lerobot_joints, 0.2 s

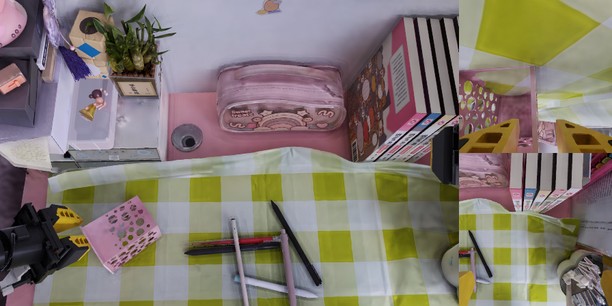R joints -12 78 97 -84 -7 -11, 274 -270 305, 44 3 -90, 1 -100 -3, 94. L joints 34 90 43 -45 43 -86, 252 267 57, 37 -57 -74, 85 52 3, 26. Camera 61 31 813, 39 -1 -92, -2 -100 0
{"right_j1.pos": -12.4, "right_j2.pos": 77.6, "right_j3.pos": 97.0, "right_j4.pos": -84.4, "right_j5.pos": -6.6, "right_j6.pos": -10.6, "right_grip.pos": 100, "left_j1.pos": 34.2, "left_j2.pos": 89.7, "left_j3.pos": 43.4, "left_j4.pos": -45.1, "left_j5.pos": 43.1, "left_j6.pos": -85.5, "left_grip.pos": 27}

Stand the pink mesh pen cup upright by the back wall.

{"right_j1.pos": -12.4, "right_j2.pos": 77.6, "right_j3.pos": 97.0, "right_j4.pos": -84.4, "right_j5.pos": -6.6, "right_j6.pos": -10.6, "right_grip.pos": 100, "left_j1.pos": 31.5, "left_j2.pos": 92.4, "left_j3.pos": 39.4, "left_j4.pos": -39.5, "left_j5.pos": 43.0, "left_j6.pos": -91.3, "left_grip.pos": 28}
